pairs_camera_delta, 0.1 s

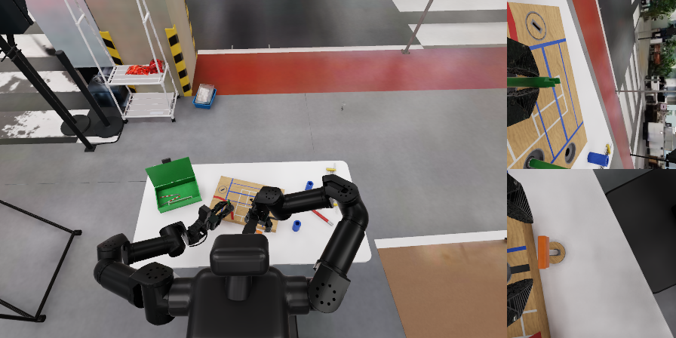R 22 280 1256, -1 57 82, -91 -34 22, 69. L -129 180 1348, 55 -45 71, 81 48 -32, 14. Camera 1327, -1 -55 -84

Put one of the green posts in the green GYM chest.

R: position x=-1 y=+0 z=-1 rotation rx=+0.0 ry=-0.1 rz=-0.1 grip=+1 | L: position x=+1 y=-10 z=-14 rotation rx=+0.3 ry=+0.3 rz=-0.1 grip=-14
